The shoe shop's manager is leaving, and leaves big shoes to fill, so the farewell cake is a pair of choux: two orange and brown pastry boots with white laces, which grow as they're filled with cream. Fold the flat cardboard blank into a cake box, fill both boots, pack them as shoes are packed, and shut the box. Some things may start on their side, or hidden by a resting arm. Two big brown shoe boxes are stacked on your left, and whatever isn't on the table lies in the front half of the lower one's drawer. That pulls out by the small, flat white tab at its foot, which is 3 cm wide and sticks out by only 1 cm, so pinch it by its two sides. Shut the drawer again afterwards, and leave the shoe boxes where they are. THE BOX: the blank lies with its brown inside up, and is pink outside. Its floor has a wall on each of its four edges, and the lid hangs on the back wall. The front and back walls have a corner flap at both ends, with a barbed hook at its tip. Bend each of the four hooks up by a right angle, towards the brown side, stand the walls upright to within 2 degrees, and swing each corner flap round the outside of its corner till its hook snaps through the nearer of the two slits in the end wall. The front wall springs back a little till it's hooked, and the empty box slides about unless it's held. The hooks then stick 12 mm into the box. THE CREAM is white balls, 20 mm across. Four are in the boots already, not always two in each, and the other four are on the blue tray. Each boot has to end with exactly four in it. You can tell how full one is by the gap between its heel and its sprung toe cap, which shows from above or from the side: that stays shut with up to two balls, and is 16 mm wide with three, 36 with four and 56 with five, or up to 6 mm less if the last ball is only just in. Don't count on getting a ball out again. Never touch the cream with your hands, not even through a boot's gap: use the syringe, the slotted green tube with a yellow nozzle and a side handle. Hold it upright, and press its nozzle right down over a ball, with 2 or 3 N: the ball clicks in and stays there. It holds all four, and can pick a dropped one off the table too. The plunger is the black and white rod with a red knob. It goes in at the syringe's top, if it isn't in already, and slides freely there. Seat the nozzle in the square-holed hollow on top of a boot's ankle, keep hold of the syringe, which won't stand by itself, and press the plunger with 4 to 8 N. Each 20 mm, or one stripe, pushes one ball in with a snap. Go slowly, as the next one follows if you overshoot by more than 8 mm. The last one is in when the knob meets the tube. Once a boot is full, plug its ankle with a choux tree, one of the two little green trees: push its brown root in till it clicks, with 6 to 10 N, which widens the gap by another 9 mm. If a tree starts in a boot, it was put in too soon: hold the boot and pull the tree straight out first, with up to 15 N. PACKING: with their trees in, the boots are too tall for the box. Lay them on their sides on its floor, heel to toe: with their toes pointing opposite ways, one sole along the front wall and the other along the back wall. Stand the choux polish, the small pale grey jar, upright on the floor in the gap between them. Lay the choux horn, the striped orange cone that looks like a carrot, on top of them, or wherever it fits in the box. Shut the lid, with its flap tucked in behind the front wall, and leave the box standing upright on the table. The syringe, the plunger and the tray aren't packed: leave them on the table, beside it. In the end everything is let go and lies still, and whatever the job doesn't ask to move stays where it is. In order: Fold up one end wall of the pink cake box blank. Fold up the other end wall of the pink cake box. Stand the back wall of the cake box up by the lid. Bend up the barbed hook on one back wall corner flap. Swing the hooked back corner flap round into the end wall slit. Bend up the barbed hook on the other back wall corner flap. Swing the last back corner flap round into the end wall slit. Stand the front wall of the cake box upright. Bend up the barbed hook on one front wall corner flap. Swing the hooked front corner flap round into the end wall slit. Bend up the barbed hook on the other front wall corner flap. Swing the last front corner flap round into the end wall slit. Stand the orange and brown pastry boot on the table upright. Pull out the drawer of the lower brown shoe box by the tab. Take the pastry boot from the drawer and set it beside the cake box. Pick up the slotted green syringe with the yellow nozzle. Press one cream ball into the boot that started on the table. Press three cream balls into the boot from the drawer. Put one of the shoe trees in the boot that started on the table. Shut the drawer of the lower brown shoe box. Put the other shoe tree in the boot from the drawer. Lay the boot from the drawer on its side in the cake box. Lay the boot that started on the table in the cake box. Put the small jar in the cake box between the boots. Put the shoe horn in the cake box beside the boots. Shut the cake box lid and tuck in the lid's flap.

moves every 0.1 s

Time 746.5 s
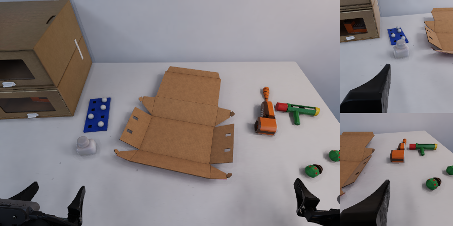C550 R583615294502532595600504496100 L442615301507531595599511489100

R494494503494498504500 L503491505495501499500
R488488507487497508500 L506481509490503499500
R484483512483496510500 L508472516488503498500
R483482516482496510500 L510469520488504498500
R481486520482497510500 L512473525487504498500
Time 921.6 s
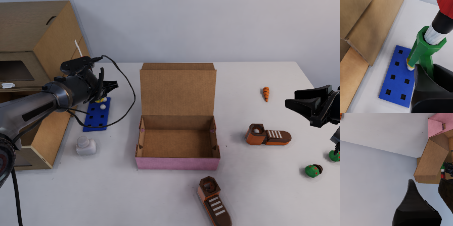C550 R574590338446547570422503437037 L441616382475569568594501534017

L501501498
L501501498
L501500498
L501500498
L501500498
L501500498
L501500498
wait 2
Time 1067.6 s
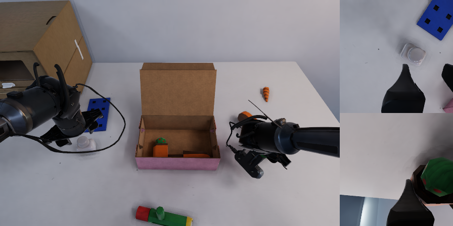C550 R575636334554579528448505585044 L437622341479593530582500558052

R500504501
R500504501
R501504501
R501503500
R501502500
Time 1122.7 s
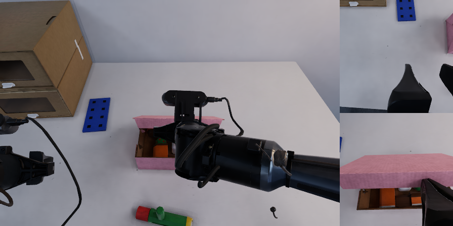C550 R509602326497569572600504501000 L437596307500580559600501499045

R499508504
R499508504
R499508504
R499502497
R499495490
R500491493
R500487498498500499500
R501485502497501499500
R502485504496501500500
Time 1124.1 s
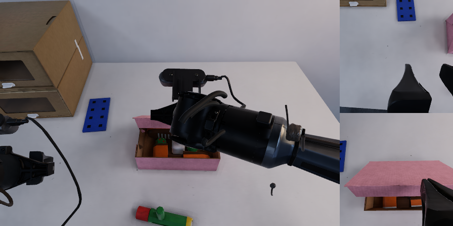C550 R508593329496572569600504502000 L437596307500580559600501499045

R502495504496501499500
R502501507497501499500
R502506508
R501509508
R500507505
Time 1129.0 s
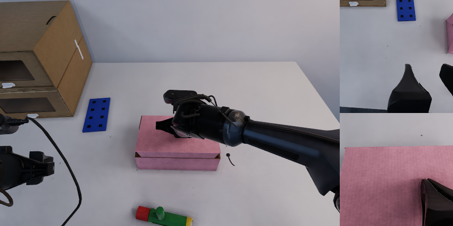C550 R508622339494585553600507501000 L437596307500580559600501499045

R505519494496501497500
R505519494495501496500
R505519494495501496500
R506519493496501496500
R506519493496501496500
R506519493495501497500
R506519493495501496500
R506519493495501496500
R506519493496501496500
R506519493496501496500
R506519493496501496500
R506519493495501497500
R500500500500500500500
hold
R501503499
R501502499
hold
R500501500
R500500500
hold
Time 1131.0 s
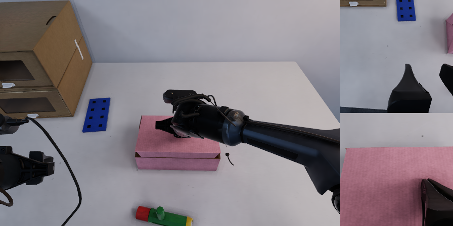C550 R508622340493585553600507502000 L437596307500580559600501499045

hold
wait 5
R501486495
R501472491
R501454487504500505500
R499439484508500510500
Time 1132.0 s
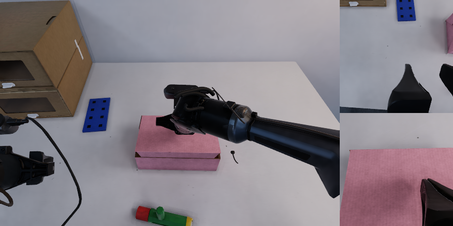C550 R508613337493584553600507501000 L437596307500580559600501499045

R498443473509500512500
R500455462507500512500
R503478456504501508500
R504494456502501504500
R504503461
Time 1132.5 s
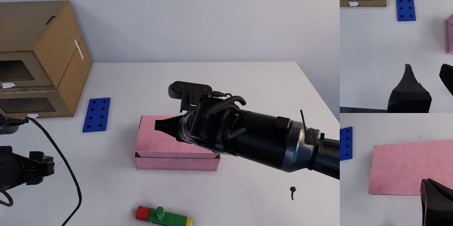C550 R507601322483579559598520502000 L437596307500580559600501499045

R504516470500501498500
R504525477499501495500
R504528483498501494500
R504528489498501493500
R503528493498500492500
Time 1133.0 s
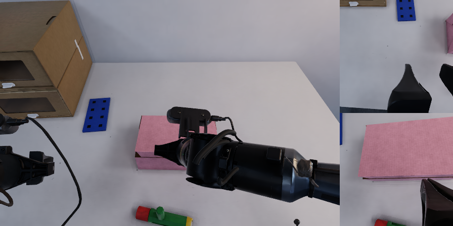C550 R508610314488582556599514501000 L437596307500580559600501499045

R502525495498500493500
R503521496499500494500
R503517497499500495500
R503514497500500495500
R502512498500500496500
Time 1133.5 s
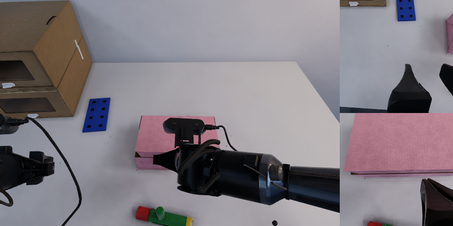C550 R508616313493584554600508501000 L437596307500580559600501499045

R503512498500500496500
R503512498500500496500
R503512498499499496500
R503509498500499497500
R503506498
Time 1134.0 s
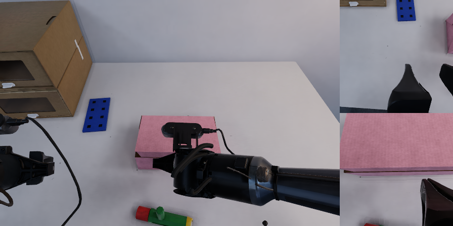C550 R508620312495585553600505500000 L437596307500580559600501499045

R502504498
R502503499
R502503499
R502503499
R502503499
R501503499
R501503499
R501502499
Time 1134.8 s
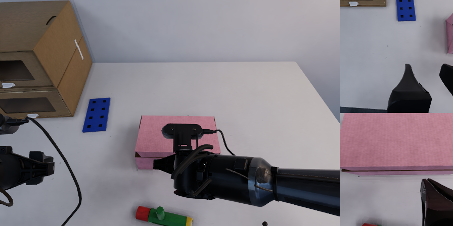C550 R508620312496585553600504501000 L437596307500580559600501499045

R501502499
R501502499
hold
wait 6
R500504507499500500500
R500508513498500500500
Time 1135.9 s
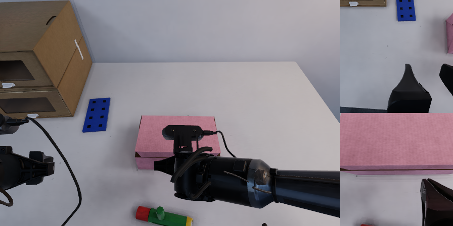C550 R509621312497585553600503501000 L437596307500580559600501499045

R500508515
R498504514
R497500512
R497498510
R497500507
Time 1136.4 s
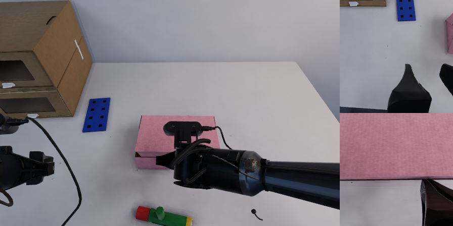C550 R510624316498585552600502501000 L437596307500580559600501499045

R497501507
R497503506
R497503505
R498502505
R499500504
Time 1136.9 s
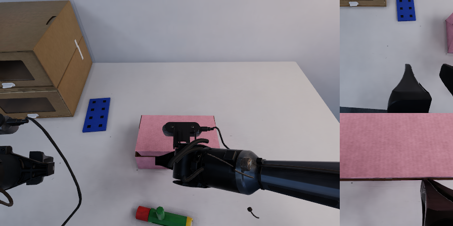C550 R509625317497586552600502502000 L437596307500580559600501499045

R500499504
R500499504
R500498496
R499498487
R500494490
R500488495
R501483502
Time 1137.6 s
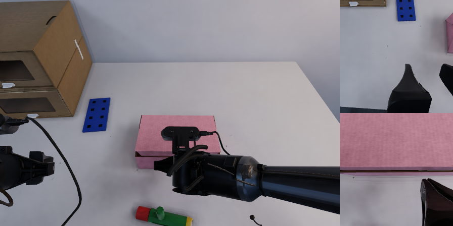C550 R508625314497586552600502502000 L437596307500580559600501499045

R501481504
R501478508
R501477510
R502476511
R502476511
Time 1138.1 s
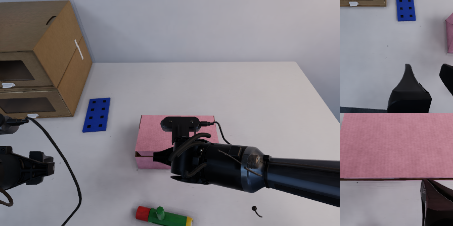C550 R508619317497585552600502502000 L437596307500580559600501499045

R502476511
R502476511501501501500
R502476511
R502476511
R502487513
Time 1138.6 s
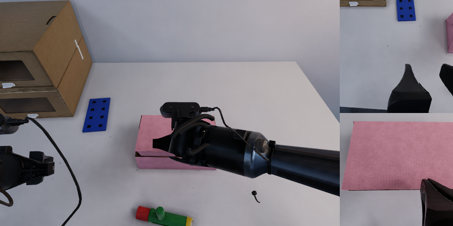C550 R508613322497585553600502502000 L437596307500580559600501499045

R502497513
R501504512
R500504508
R497504507
R497504506
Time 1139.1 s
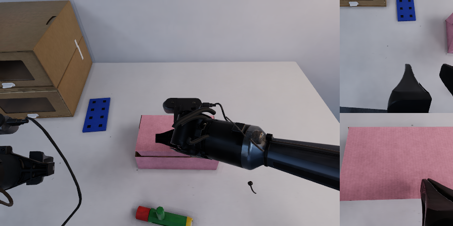C550 R510614325499585553600501500000 L437596307500580559600501499045

R497505507
R498505508
R498505508
R498505507
R498503505
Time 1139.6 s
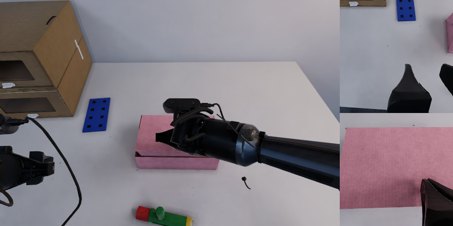C550 R510617327498585553600502500000 L437596307500580559600501499045

R499501503
R499499503
R499499502
R499499502
R499499502
R499499502
R499499502
R499499502
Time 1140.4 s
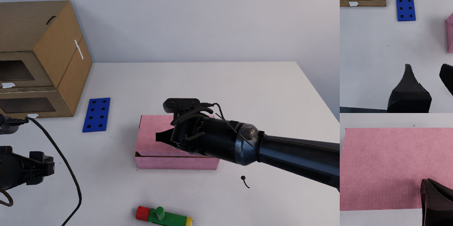C550 R510617328498585553600502501000 L437596307500580559600501499045

hold
hold
hold
hold
hold
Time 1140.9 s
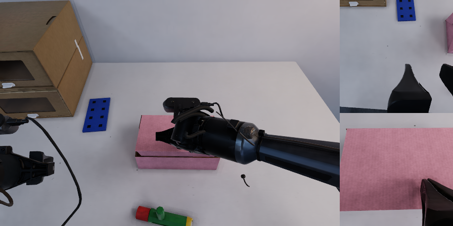C550 R509617328497585553600503501000 L437596307500580559600501499045

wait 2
R500504503
R500508507
R500509509
R500509510499499500500
R500508509
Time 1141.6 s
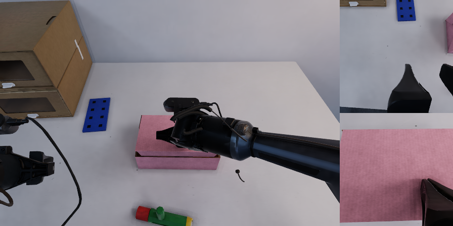C550 R510620331497585552600503501000 L437596307500580559600501499045

R500508509498499500500
R499508509497500500500
R500510508497500500500
R501511506
R501512505
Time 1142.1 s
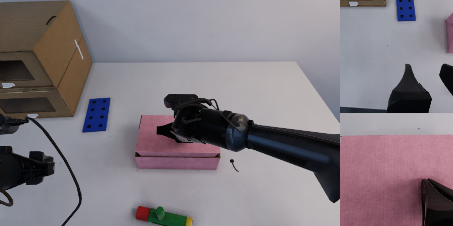C550 R509621335496586551600504501000 L437596307500580559600501499045

R501512504
R502513503
R502514503
R502515503497500498500
R503514501497500498500
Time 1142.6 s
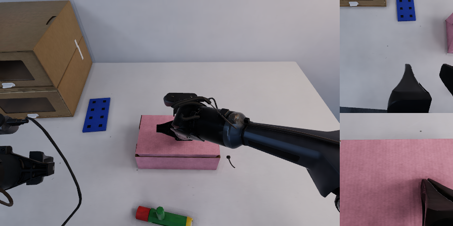C550 R509623337495586551600505502000 L437596307500580559600501499045

R503512499497501498500
R503512497498501498500
R503512497498501498500
R503512497498501498500
R503512497498501498500
R503512497498500498500
R503512497498500498500
R503512497498500498500
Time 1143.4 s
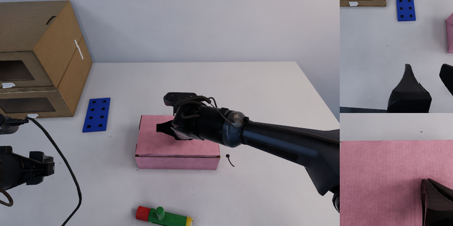C550 R508623338495586551600505502000 L437596307500580559600501499045

R504512496497501498500
R504512496497501498500
R504511496498501498500
R504511496498501498500
R504511496498501498500
R504511496498501498500
R504511496497501498500
R504511496497501498500
R504516496497501497500
R504520496496501497500
R505523495495501496500
R506526494495501495500
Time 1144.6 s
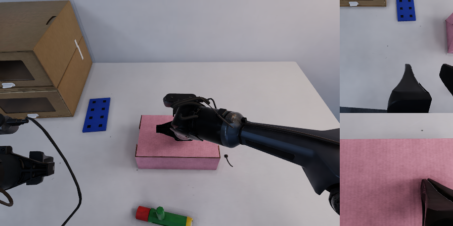C550 R508624338495586550600505502000 L437596307500580559600501499045

R506523494495502496500
R506522494495502496500
R505516495497501497500
R503511497498501498500
R502506498499500500500
R500500500501500501500
hold
R501502499
